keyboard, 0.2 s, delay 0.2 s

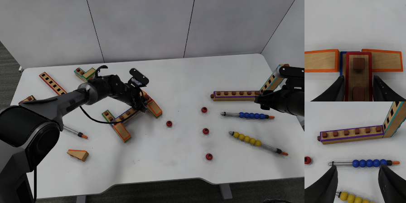R 350 496 329, 6 77 64, 100 1 -10, 46. L -51 630 409, 39 87 31, 64 -2 -77, 30. Camera 704, -1 84 54, 100 1 0

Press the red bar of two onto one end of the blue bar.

L> a1 f1 x30
